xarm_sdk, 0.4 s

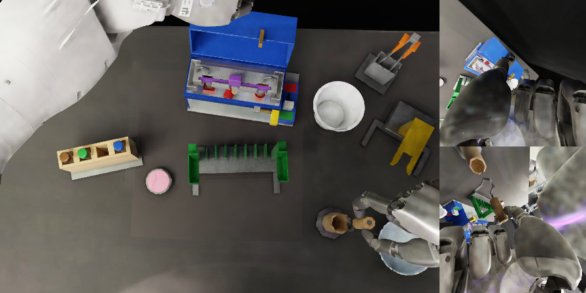R 298 -210 202, -8 56 -82, -97 -24 -6, 15, tips -48 -76 196, -47 -98 196, -29 -70 100, -9 -76 95, 8 -85 85. L 641 21 278, 64 -17 -75, -3 -98 20, 34, tips -48 75 195, -45 117 195, -23 78 97, -4 79 91, 17 85 83. Camera 302 11 866, 16 1 -99, 4 -100 -1
right.set_servo_cartesian([297.8, -209.5, 201.8, -175.6, 34.2, -73.6])
right.set_gripper_position(139)
right.move_thumb(-48.5, -75.7, 196.3)
right.move_index(-46.9, -97.6, 196.3)
right.move_middle(-29.2, -70.4, 100.1)
right.move_ring(-9.1, -75.5, 95.1)
right.move_little(8.5, -84.8, 84.6)
left.set_servo_cartesian([640.8, 21.4, 278.0, 165.3, -39.2, 7.7])
left.set_gripper_position(295)
left.move_thumb(-47.6, 75.0, 195.0)
left.move_index(-45.1, 117.0, 194.7)
left.move_middle(-23.5, 77.7, 97.2)
left.move_ring(-3.7, 78.8, 90.6)
left.move_little(16.5, 85.4, 83.3)

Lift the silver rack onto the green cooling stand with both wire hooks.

right.set_servo_cartesian([297.8, -209.5, 201.7, -175.6, 34.3, -73.7])
right.set_gripper_position(0)
right.move_thumb(-48.8, -74.9, 196.7)
right.move_index(-47.0, -97.8, 196.5)
left.set_servo_cartesian([638.1, 107.3, 217.0, 149.4, -9.5, 42.9])
left.set_gripper_position(320)
left.move_thumb(-47.4, 75.4, 194.9)
left.move_index(-44.9, 116.5, 194.6)
left.move_ring(-3.6, 78.7, 90.6)
